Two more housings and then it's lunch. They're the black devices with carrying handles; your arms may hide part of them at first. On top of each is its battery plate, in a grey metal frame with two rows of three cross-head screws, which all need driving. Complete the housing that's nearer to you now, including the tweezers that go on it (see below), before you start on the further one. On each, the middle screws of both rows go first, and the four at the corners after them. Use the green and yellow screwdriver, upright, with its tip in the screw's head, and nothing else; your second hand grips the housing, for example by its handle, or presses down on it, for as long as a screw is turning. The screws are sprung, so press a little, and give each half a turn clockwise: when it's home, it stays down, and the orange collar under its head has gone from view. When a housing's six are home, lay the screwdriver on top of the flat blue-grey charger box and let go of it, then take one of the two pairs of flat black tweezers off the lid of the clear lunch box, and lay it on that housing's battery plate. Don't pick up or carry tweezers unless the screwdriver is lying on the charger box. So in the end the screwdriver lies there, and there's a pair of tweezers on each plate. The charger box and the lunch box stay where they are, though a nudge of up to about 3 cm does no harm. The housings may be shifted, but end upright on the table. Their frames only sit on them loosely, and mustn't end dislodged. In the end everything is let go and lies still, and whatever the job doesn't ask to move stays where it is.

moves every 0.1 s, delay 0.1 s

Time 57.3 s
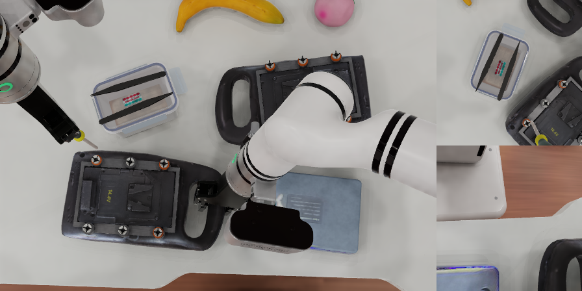C574 R490692276464592487407465510034e563600263 L451637292498600499568500426020e411566263

L496499499
L496499498
L497500498
L498500499
hold
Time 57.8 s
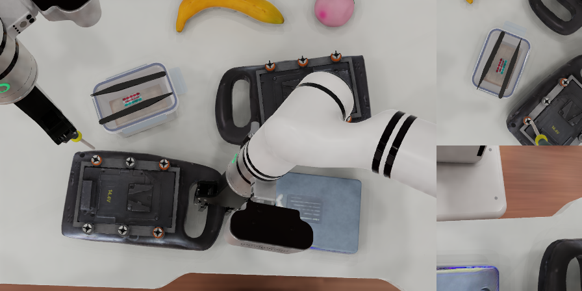C574 R490692276464592487407465510034e563600263 L450637291498600499568501427020e410566263

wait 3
L500500500500488500490
L500500500500476499490
L500504500499482499490
L500509499499492500490
L501511500499493501490
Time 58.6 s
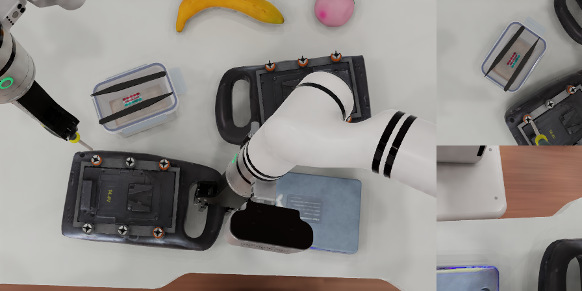C574 R490692276464592487407465510034e563600263 L449638291498600497584501446020e410567263

L503510501499492501490
L504509502500493500490
L504507502500495499490
L503506502499492500490
L502506502499488501490
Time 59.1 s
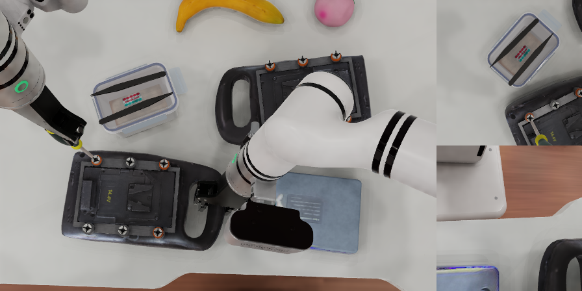C574 R490692276464592487407465510034e563600263 L449642291496600495591501459020e412569263

L503504502500492500490
L502502501500495500490
L502502501500494500490
L502503501500497500490
L502504501
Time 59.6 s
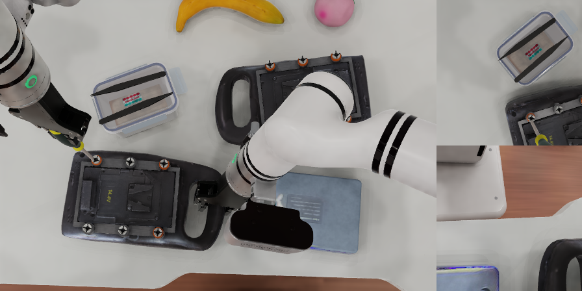C574 R490692276464592487407465510034e563600263 L449644291496600493595502470020e413570264

L502503501
L502501502
L502501502
L502501502
L503501502
hold
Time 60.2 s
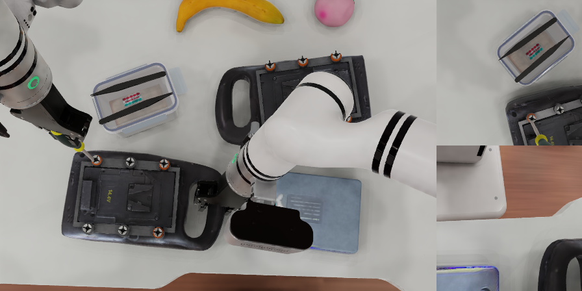C574 R490692276464592487407465510034e563600263 L449645291496600494595502469020e413571264

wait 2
L500501500
L500503500
L500504499
L500504499
L500504499
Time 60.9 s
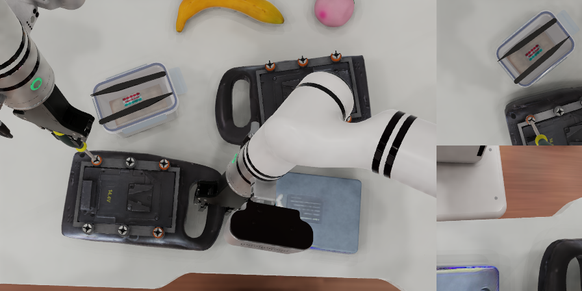C574 R490692276464592487407465510034e563600263 L449646291496600494595502470020e413571264

L500504499
L500505499
L500504499499505500490
L500502499499510500490
L500500499498530500490
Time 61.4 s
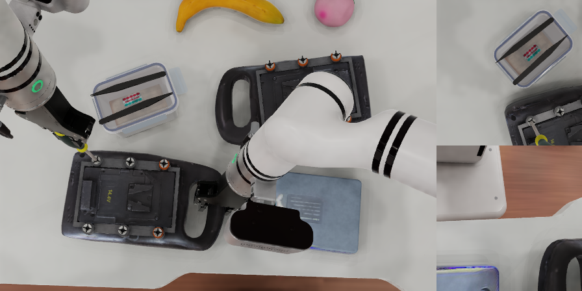C574 R490692276464592487407465510034e563600263 L449647291496600494593502463020e413571264

L500500499497550501490
L500499499497553501490
L499500499497553500490
L499500499498553500490
L499500499498553500490
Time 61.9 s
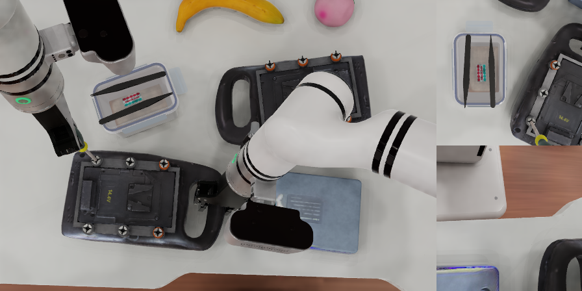C574 R490692276464592487407465510034e563600263 L449646291490599496517498401020e414569265

L499501500497553501490
L499501500498553501490
L499501500498553500490
L498501500497552500490
L499501500498552500490
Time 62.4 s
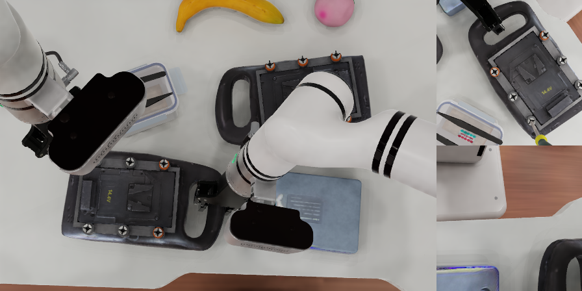C574 R490692276464592487407465510034e563600263 L450646292489599503424493436020e412567264

L499501500498553500490e492502493
L499501500497553500490e492502493
L499501500497552500490
L499500499498552500490
L499500499498552500490
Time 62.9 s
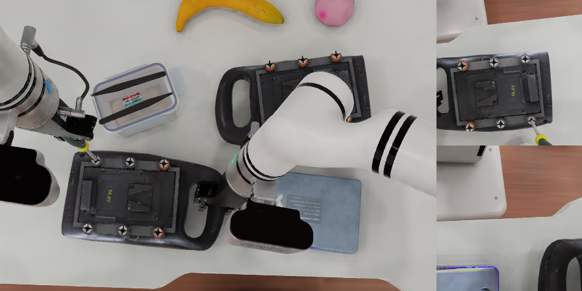C574 R490692276464592487407465510034e563600263 L450647292494600507406492534020e409567262

L499501499498528500490
L499501500499504500490
L499501499
hold
L500500500
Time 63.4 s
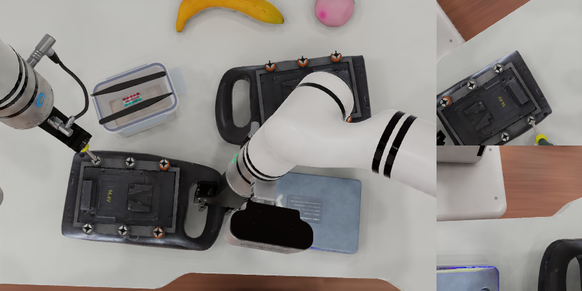C574 R490692276464592487407465510034e563600263 L450647292496600506418493556020e407565260

hold
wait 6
L500491500
L500482500
L500475500
L499473500
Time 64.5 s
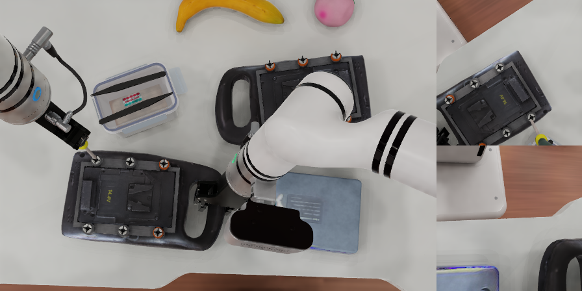C574 R490692276464592487407465510034e563600263 L451641291497600506418494557020e408563261

L499483501502476500490
L498494501503452501490
L498499499502448501490
L499499499502448500490
L498499500502447501490e509508507
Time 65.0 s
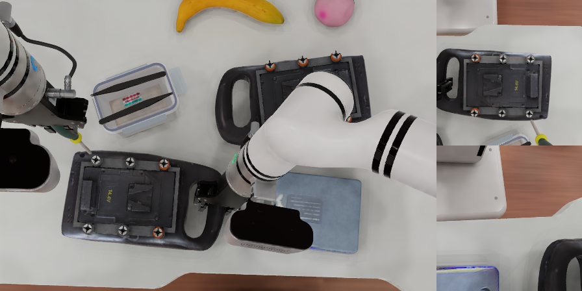C574 R490692276464592487407465510034e563600263 L450637292492600505402493481020e411560263

L499499500502447501490e510510507
L500500499503448501490
L499500499503448501490
L499499499502447500490
L499499499502447500490
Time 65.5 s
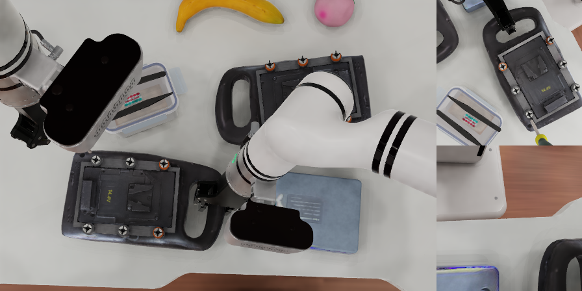C574 R490692276464592487407465510034e563600263 L450637292489599500468496405020e414563266

L500499499502448500490
L500499499502447500490
L499499499502447500490
L499500498502448500490
L499500498501471500490
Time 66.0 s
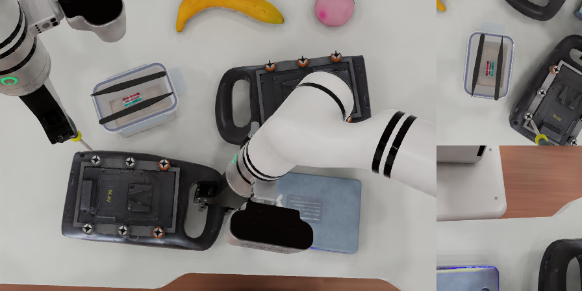C574 R490692276464592487407465510034e563600263 L451636292493600495565501424020e415564266

L499500498499494500490
hold
hold
hold
hold
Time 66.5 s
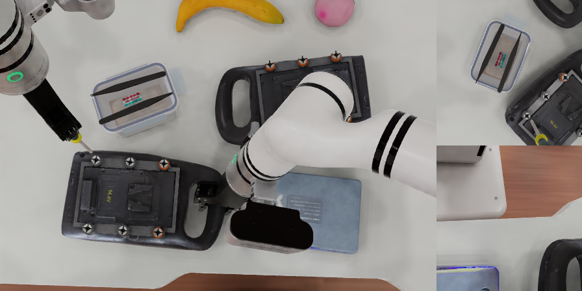C574 R490692276464592487407465510034e563600263 L450637291493600494569500427020e415565266

hold
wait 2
L506502500501497500490
L512504500501494500490
L524508499501490500490
L533511500501485500490
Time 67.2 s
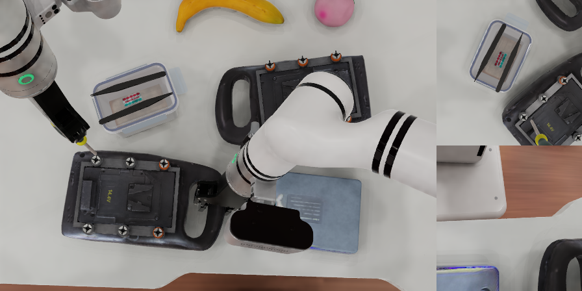C574 R490692276464592487407465510034e563600263 L454638291492600494577502436020e418566268

L524508501500493499490
L524508501501493499490
L530511500501485500490
L525508500501492499490
L521507500501492499490
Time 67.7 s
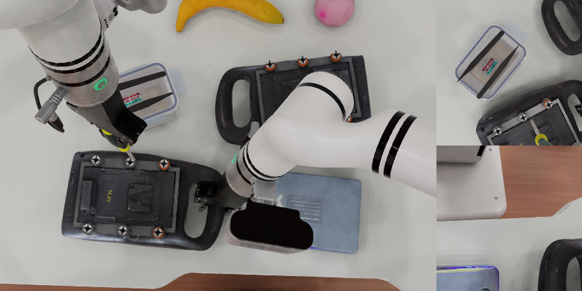C574 R490692276464592487407465510034e563600263 L467642290494600493588502452020e427569272

L524508501501486500490
L521509500501485499490
L513508501502485499490
L506507501501488500490
L504506500500492499490
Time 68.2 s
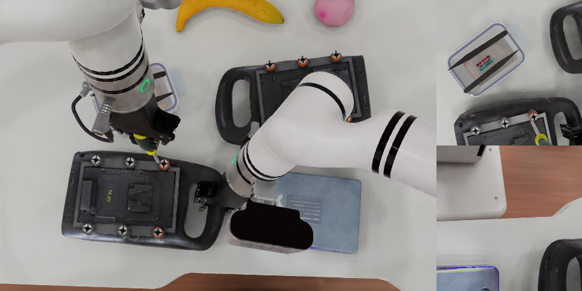C574 R490692276464592487407465510034e563600263 L474646290495600493597503477020e431572273

L502507501500496499490
L501508501
L502508501500505499490
L502508501500510499490
L502505501499530499490
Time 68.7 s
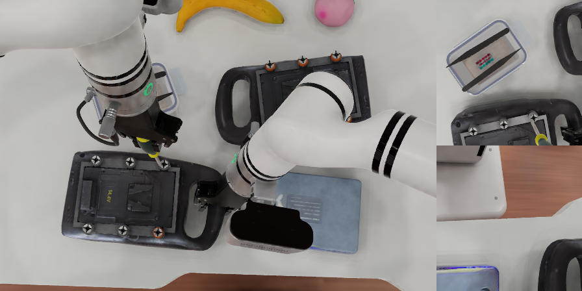C574 R490692276464592487407465510034e563600263 L473648290495600493596503473020e432573273

L502505500498549500490
L502505500497553500490
L502505500497553500490
L502505499497553500490
L502505498497553500490
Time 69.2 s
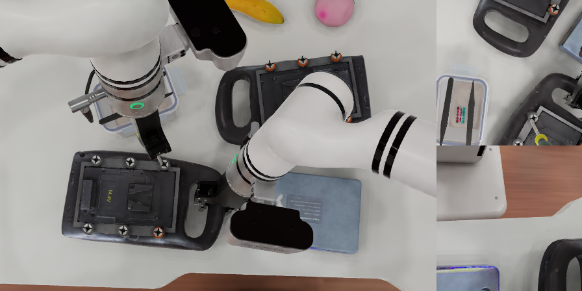C574 R490692276464593487407466510034e563600263 L474648291489599497529500404020e434570274

L501505498496553500490
L501504497496553500490
L500504497497553500490
L500504497497553501490
L499504497496553501490
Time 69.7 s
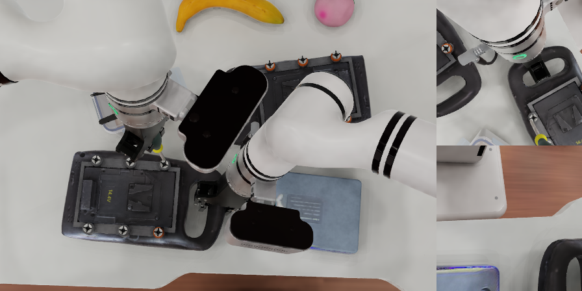C574 R490692276464593487407466510034e563600263 L474648291488599505432495427020e433568274

L498504497496553501490
L497504497496552501490e489503496
L497504497496552501490e488503496
L496504497496553501490
L496504497497553501490
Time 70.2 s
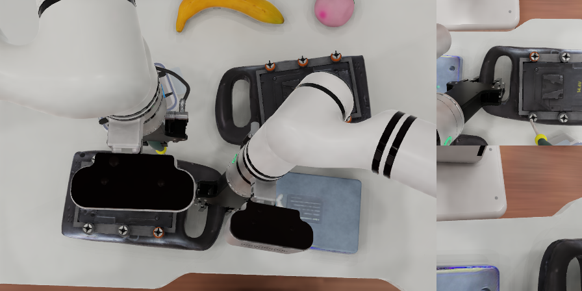C574 R490692276464593487407466510034e563600263 L475648291495600508406493534020e429566273

L496495498498527501490
L496485498499504500490
L501476501
L501474501
L500485501501477501490
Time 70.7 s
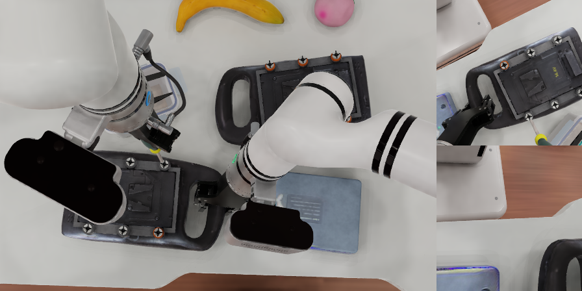C574 R490692276464592486407466510034e563600263 L475640290496600508412493546020e428563273

L499496501503452501490
L500500499503448500490
L500500499503449500490e511509504
L500500500503448500490e512511503
L501502499502447500490
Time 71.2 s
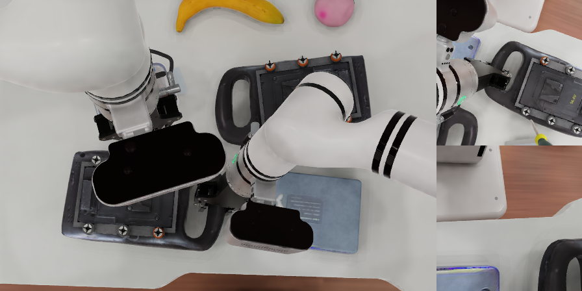C574 R490692276464592486407466510034e563600263 L474639290489599506413494451020e432563274

L500501499502447500490
L501500499503448500490
L501500499503448500490
L501501499502448499490
L500501499502448499490
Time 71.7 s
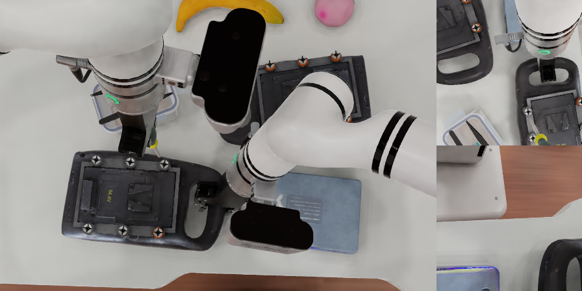C574 R490692276464592486407466510034e563600263 L475639290488599499499499400020e436565275

L499501499502447500490
L500501499501471500490
L500501499500495500490
hold
hold
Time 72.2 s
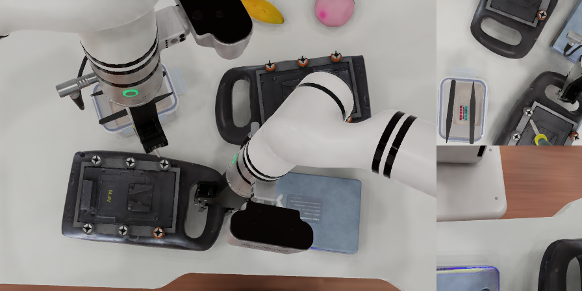C574 R490692276464592486407466510034e563600263 L474639290490599496544501410020e435566275

L500503487500497500490
L500506475500494500490
L498508468499494500490
L498509466499493500490
L498509464500493500490
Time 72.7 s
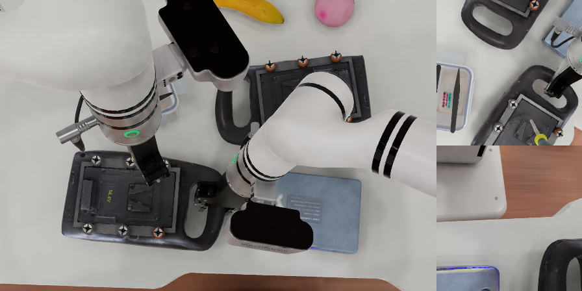C574 R490692276464592486407466510034e563600263 L474642278490599495554501416020e432569274

L499506476500496500490
L499507477499494500490
L499510472500488500490e495504497
L499510479500491500490e495502498
L502507493500494499490
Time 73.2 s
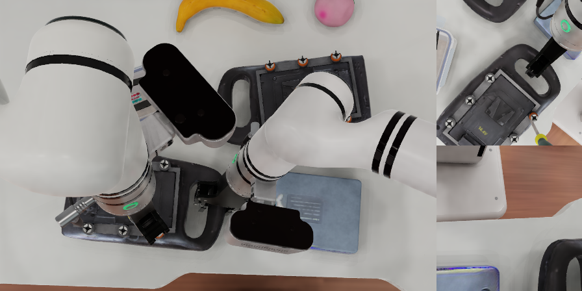C574 R490692276464592486407466510034e563600263 L473646265490599493566502425020e430573272

L502507500500496499490
L502508500
L502508500499505499490
L502507499499510499490
L502505499498530499490
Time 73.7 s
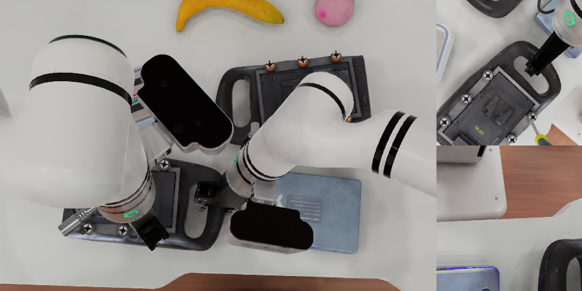C574 R490692276464592486407466510034e563600263 L473648265490599493563501422020e430574272

L502505499497550499490
L502505498497553500490
L502505497497553500490
L501504497496553500490
L501504497496553500490
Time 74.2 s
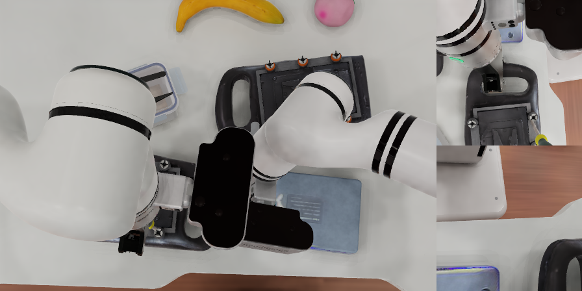C574 R490692276464592486407466510034e563600263 L473648266487599502457496410020e432572273

L501504496496553500490e500503500
L500504496496553501490e498503499
L499504496496553501490
L499504496496552500490
L498504495496552500490
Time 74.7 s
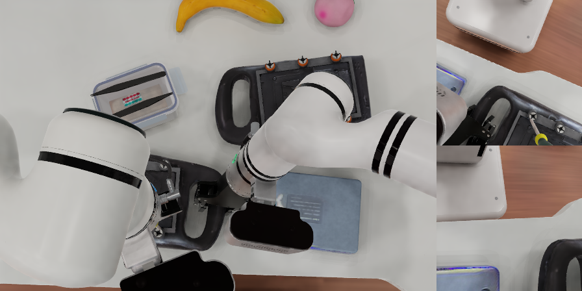C574 R490692276464592486407466510034e563600263 L474648267491599508402493482020e431570273

L497504495496553501490
L497503496496552501490
L496503496496552501490
L495503496496552502490
L495503497497551502490
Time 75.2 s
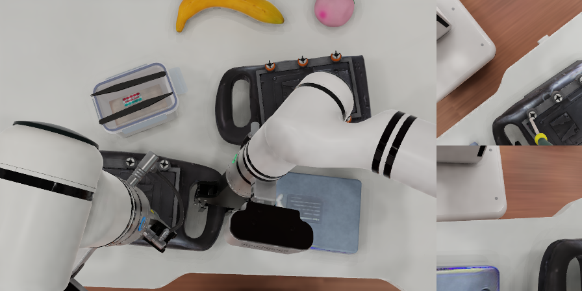C574 R490692276464592486407466510034e563600263 L475648266500600508436494576020e425567271

L495494498498528501490e492497496
L495485498499504501490e497493499
L500477500
L500474501
L500484501
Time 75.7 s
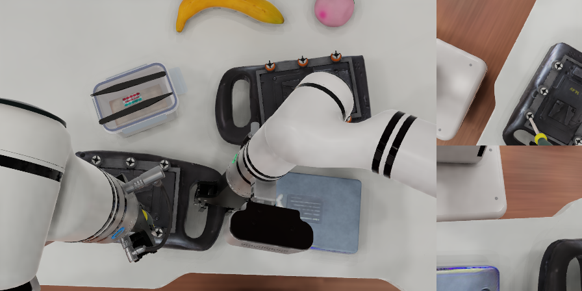C574 R490692276464592486407466510034e563600263 L474640265501600506456495590020e422563270

L500496501
hold
hold
R500501500500500500517 L500500501501484500490
R500501500500500500517 L499500501502468500490
R503494501500500500514 L500500500502465501490
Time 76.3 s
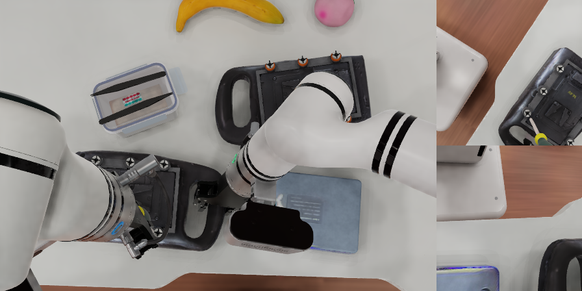C574 R490692276464592487407465510047e564600263 L474639265499600508434493575020e423560271

R506488502 L500500500502466501490
R507477507499503501491 L498500507503481499490
R506470511499505502491 L494499514504497497490
R505478509500503501494e512486509 L495499512503500497490e486506494
R501480512499505502500e509488507 L495500518505499495490e480507489
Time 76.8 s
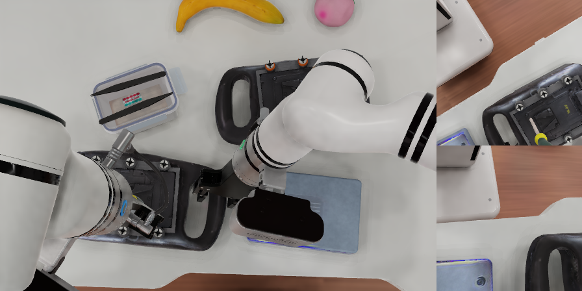C574 R492681279462592487408464514041e569596265 L472639270499599512415492552020e421560269

R495474516498508505500 L489500528508500494490
R494472518498509506500 L488499532509499493490
R494474517498509505500 L488498532509498493490
R493475518498510505500 L488498532509498492490
R491474518498510506500 L487499533509499492490
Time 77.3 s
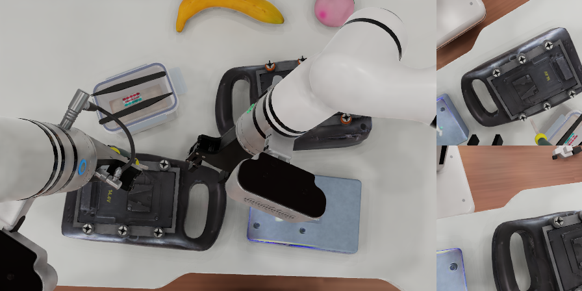C574 R488666288450586491417455532041e574592267 L466638287511595529414494551020e406563259

R494483512498507504500 L491500522506499495490
R494483513498507504500 L491499523506498495490
R492478516498509505500 L491498530508500493490
R492475520498510506500 L486498535509498492490
R494483512499506504500 L490499523506498494490
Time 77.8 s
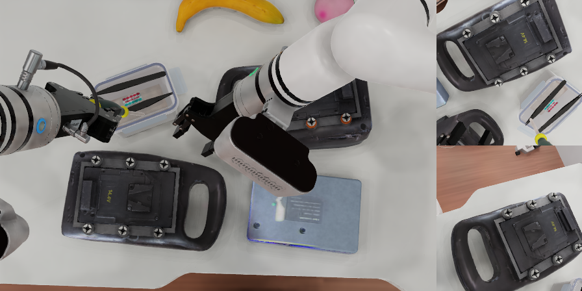C574 R484657295442581496426450545041e575589268 L461637301520589540414496550020e397565248

R491483514499508504500 L492499520507499494490
R486478519498510506500 L493498524509500492490
R485476522498510506500 L490499525509498492490
R484479522497511506500 L493500517510498492490
R481479522498511507500 L497500511510499492490
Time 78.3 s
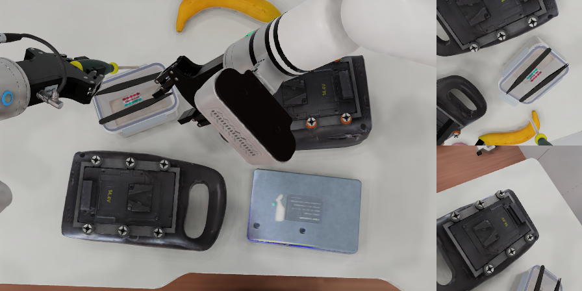C574 R478646305434575504440445558041e574587270 L457637312529579554413499548020e391571235

R480481520498510506500 L499500507509500492490
R480481521498510506500 L500499506511500491490
R479480522498511507500 L500500505512499490490
R483484518498509505500 L500500503509499492490
R487489513498506504500 L500499504510499491490
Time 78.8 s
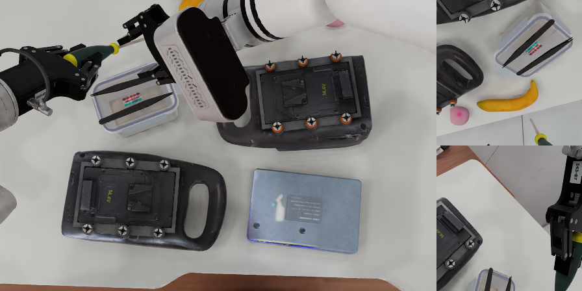C574 R468636316428568514459442570041e569586271 L456637314539564566413503548020e389579221

R489490511499506503500e490502499 L499499506513500490490
R493494506499504502500 L498501503509499491490
R497499499 L499499502506499493490
R496505500 L501497502504500497490e498495499
R493508501 L500498501e498494502
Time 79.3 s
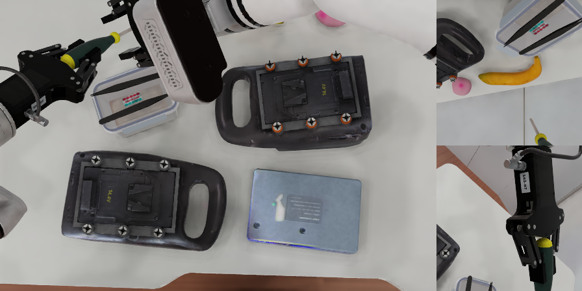C574 R465634319427566518465441573041e565586271 L456638316545550574413508548020e390583212

R490509501 L501496502
R489509501 L503497501
R490508501 L503497501
R492506501 L501497501
R494505501 L501498500
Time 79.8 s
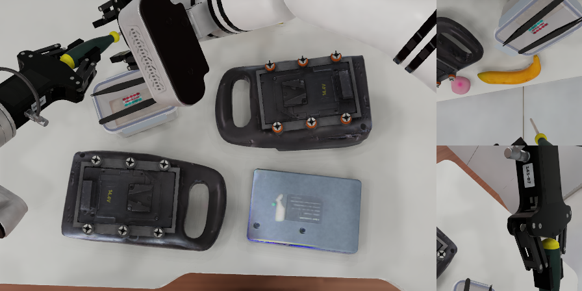C574 R461639320427566518465441573041e561587270 L456637316545549575413506549019e389582213

R496503500
R496502500
R496503500
R495503500
R495503500
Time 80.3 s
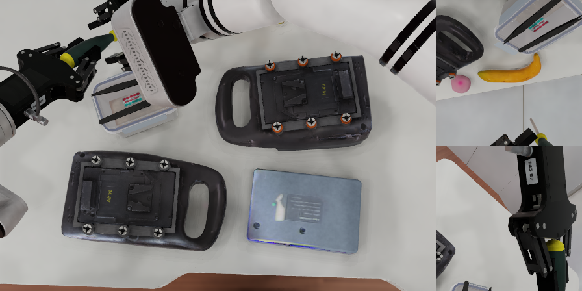C574 R459640320427566517465441573041e558587270 L456637316546548575413506549019e389582213

R496503501
R498502500500500500460
R499500500500500500460
R499500500500499500474e500496502
R500500500500500500483
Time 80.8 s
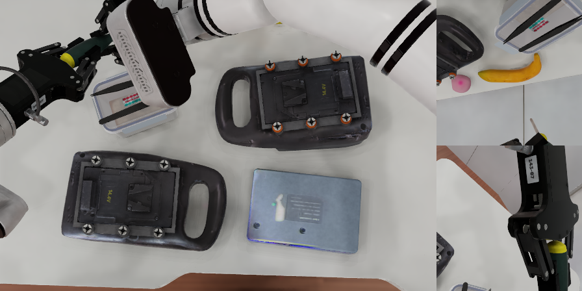C574 R458641320426566517465441573018e557587270 L456637316545549575413506549020e389582213

R500499500500500500483
R500500500500500500483
hold
hold
hold
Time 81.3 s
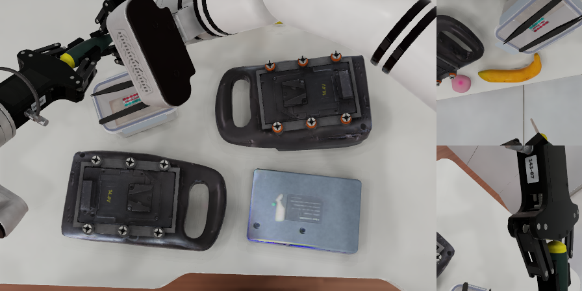C574 R458641320427566517465441573018e557586270 L456637316546548575413506549020e389582213

hold
L500500500500500500524
L500500500500500500524
L500500500500500500519
hold
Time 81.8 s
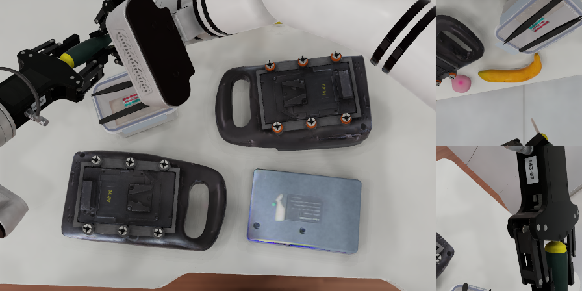C574 R458641320427566517465441573018e557586270 L456637316546548575413506549042e389582213

hold
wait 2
R503503504 L498499498
R506507509 L497497496
R513512508501497499490 L494494494
R518516504502493497490 L492492494
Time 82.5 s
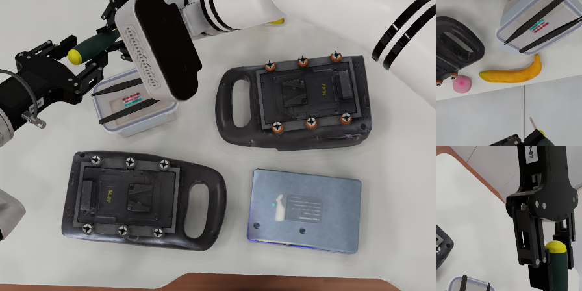C574 R461643323427566517462440571018e557586270 L455635315546549574413506549042e389579212

R523516494503490495490 L489493496
R524514484505487494490 L487494499
R526513481506485494490 L486496501
R529514482506485493490 L487496503
R528513481507484493490 L491497503
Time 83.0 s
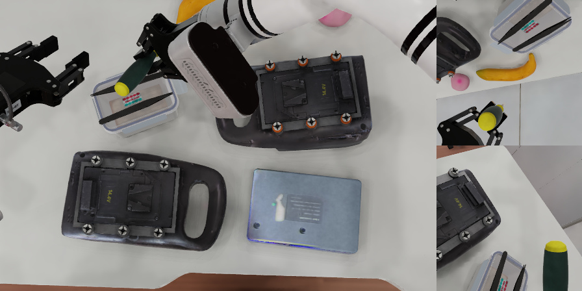C574 R473651316432573506440440553018e562588270 L450633314546549574413507549042e387571212

R528513480507484493490 L493497502
R528513480507484493490 L496498501490488482500
R528513481507484493490 L498499501479476464500
R528513481507485493490 L499500501476474459500
R528513481507485493490 L499503499476474459500
